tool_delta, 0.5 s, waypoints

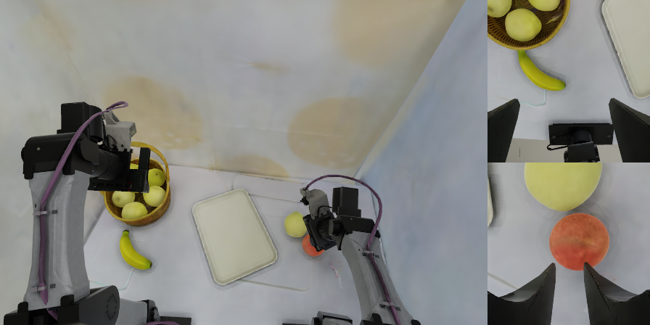R 208 752 298, -21 88 42, 91 2 42, 27. L -289 530 347, 3 87 49, 100 0 -6, 87. Camera 850, -1 78 62, 100 1 0

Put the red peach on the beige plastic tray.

R507510497494503504502 L500500500
